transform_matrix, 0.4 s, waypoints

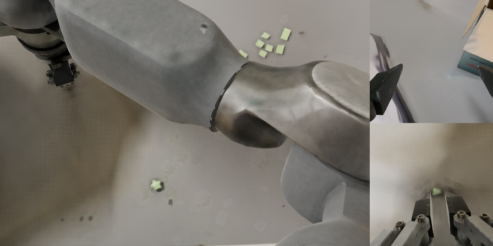R 399 51 12, -5 13 -99, -93 -36 0, 18. L 289 580 254, 71 -39 -59, -47 -88 1, 88. Camera 146 -197 857, 21 8 -97, 3 -100 -8
right matrix: 0.355 -0.933 -0.054 0.399 -0.924 -0.359 0.131 0.051 -0.142 0.003 -0.990 0.012; gripper: 0.018
left matrix: 0.527 -0.472 0.707 0.289 -0.270 -0.881 -0.387 0.580 0.806 0.013 -0.592 0.254; gripper: 0.088

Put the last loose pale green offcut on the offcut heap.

right matrix: 0.359 -0.932 -0.053 0.400 -0.923 -0.363 0.130 0.051 -0.140 0.002 -0.990 0.008; gripper: 0.017
